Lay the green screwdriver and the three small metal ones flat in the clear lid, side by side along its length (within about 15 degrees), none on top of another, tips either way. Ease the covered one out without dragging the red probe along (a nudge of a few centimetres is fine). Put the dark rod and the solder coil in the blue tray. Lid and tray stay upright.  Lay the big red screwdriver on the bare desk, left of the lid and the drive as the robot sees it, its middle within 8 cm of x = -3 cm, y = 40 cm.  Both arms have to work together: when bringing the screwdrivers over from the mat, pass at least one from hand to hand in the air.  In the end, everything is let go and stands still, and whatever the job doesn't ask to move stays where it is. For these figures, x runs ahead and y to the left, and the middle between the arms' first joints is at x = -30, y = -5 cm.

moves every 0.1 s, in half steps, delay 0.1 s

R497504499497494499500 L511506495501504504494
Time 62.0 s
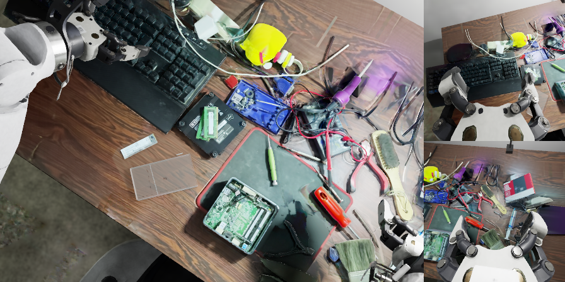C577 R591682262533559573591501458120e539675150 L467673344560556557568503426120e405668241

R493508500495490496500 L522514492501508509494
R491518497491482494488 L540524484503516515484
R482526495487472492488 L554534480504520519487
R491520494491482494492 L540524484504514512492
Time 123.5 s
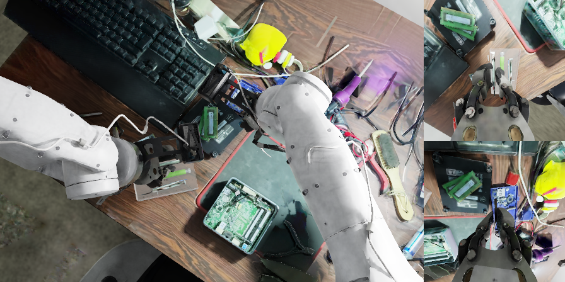C577 R522715317478593531557487581006e556637224 L483717289539590517520510403006e406604299

R505518507 L501508502e496512498
R507518503 L502506503
R507518500 L503506505
R503518498 L507504503
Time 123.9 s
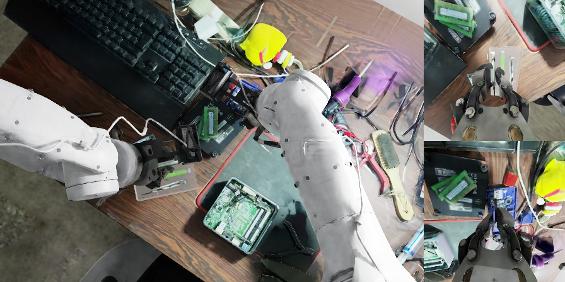C577 R523718319479593531557487581006e551637225 L482719289539590518520510403006e406606299

R503516498 L507504503
R503516498 L507504503
R504516499 L507504503
R502512499 L506500501
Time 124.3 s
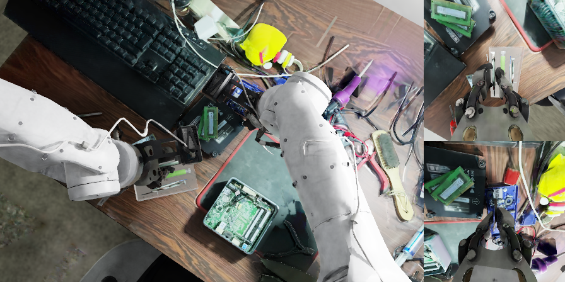C577 R524721319479593531557487581006e550637226 L482721289539590518520510403006e406607299

R501506497499498498514 L505498504502500499514
R498504497499498498505 L505496504
L504496502
L504496502501500497493
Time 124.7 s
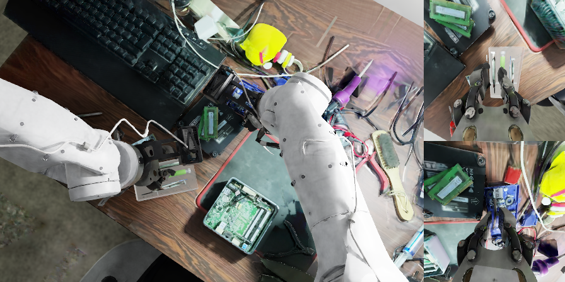C577 R525722319479593530557487581013e549637226 L482721289539590518520510403018e407607299

L504498502501500497491
L503498501500500500494
hold
hold
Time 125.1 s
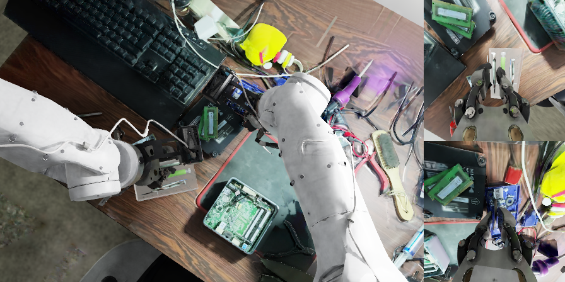C577 R525722319479593530557487581011e549637226 L483721289539590518520511403010e406607299

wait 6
R492480498 L500484500
R485462496 L500468500
R489434491 L489448505
R499418481 L480436509
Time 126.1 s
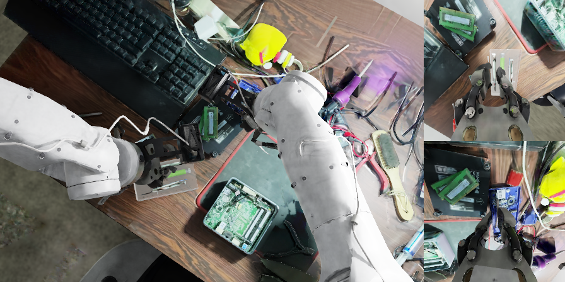C577 R523717317480594529557487581011e553637225 L483716289539590518520510403010e404605298

R524420469 L468432517
R545428457 L459432521
R559434452 L453436523e400484440
R557434453 L455436524e399498428
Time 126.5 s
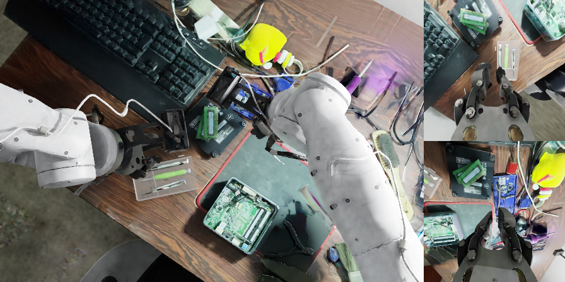C577 R528703309479594529556487582011e567635218 L476703292539590517519510402010e391597292

R547444463e553496454 L465446519
R540454470e540498463 L475456517
R516474484 L486478507
R507490495 L495494503
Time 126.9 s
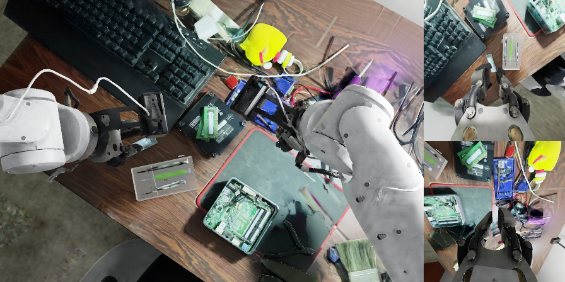C577 R537694302479593529557487581011e577634210 L469693295539590518520510403010e376598281

R500496500
R501496502
R501496502
R501496502
